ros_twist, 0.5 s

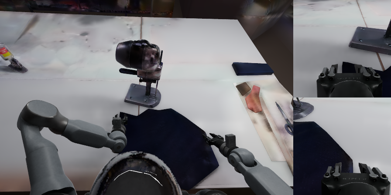R 388 -436 38, 70 11 -71, 15 -99 -1, 47. L 533 115 39, 83 4 -56, 4 -100 0, 47. Camera 2 -4 972, 58 -5 -81, -2 -100 4

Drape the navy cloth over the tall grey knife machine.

right_twist: {linear: {x: 0.007, y: -0.001, z: -0.023}, angular: {x: 0.00, y: 0.01, z: 0.00}}
right_gripper: {position: 0.046}
left_twist: {linear: {x: 0.008, y: -0.002, z: -0.022}, angular: {x: 0.00, y: 0.00, z: 0.00}}
left_gripper: {position: 0.046}
